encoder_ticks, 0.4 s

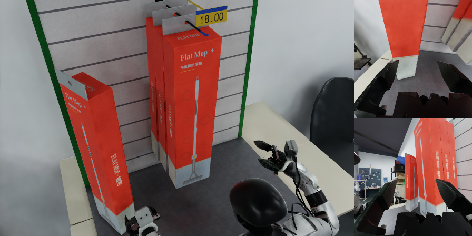R joints -18 -55 -26 -15 91 15 50, 254 -161 372, 34 76 55, 92 -40 -2, 81. L joints -7 43 20 -33 -55 37 20, 336 260 163, 98 10 -15, 11 -99 5, 81. Camera -360 359 1104, 74 -28 -61, -38 -93 -3
1842,1424,1754,1878,3082,2216,2621,81,1968,2539,2279,1671,1421,2474,2280,81

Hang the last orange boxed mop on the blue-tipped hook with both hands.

1844,1424,1753,1880,3083,2218,2626,82,1935,2520,2210,1815,1509,2450,2283,82
